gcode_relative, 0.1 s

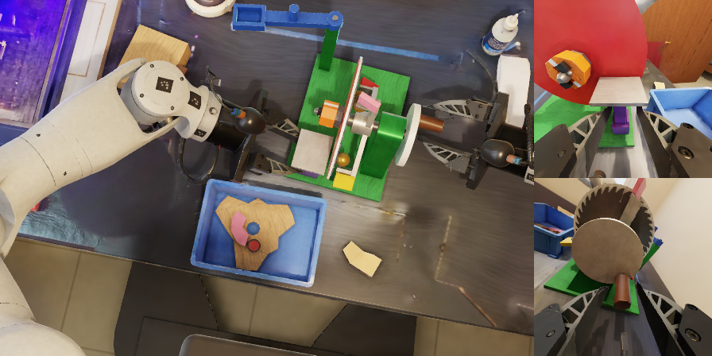R 464 -185 108, 27 91 -33, 86 -8 50, 50. L 384 -6 77, -8 -89 -46, -100 9 0, 44. Camera 107 1 1068, 23 4 -97, 18 -98 0

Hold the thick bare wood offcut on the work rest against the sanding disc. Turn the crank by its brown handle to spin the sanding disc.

T1 G91 G1 X0.0 Y0.0 Z0.0 A0.0 B0.0 C0.0 S50.3
T2 G91 G1 X0.4 Y11.1 Z6.4 A0.2 B-0.2 C0.0 S46.3
